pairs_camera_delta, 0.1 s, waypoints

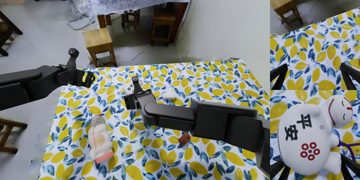R 10 43 618, -16 0 99, 95 -26 16, 87. L -238 -66 558, 18 -11 98, 96 26 -15, 99. Base. Camera 622, 0 -50 -86

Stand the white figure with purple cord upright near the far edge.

R: position x=-1 y=-9 z=+1 rotation rx=+8.7 ry=+1.2 rz=-7.5 grip=-41 | L: position x=+31 y=-7 z=-3 rotation rx=-4.8 ry=+4.3 rz=+10.7 grip=-1 | base forward=+0 left=+0 turn_left=+0.0
